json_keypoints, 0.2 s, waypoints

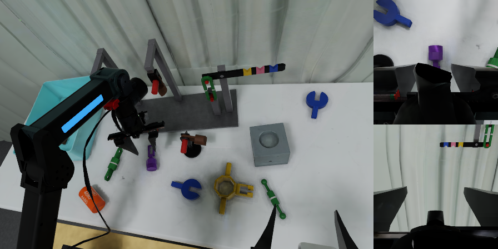R 249 -247 264, 100 3 -6, -3 100 0, 85. L 408 172 65, -37 -12 -92, -31 95 0, 56. Camera 165 -189 705, 45 32 -84, 20 -95 -26
{"right": {"points": [128.8, -251.4, 270.9, 250.4, -299.7, 264.2, 246.8, -194.7, 264.4]}, "left": {"points": [451.6, 186.2, 175.3, 395.9, 208.4, 64.6, 419.5, 135.7, 64.5]}}

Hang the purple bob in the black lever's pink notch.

{"right": {"points": [128.8, -251.4, 271.0, 250.4, -299.7, 264.3, 246.8, -194.8, 264.6]}, "left": {"points": [450.1, 185.5, 173.1, 394.2, 208.6, 62.4, 418.1, 135.0, 62.1]}}
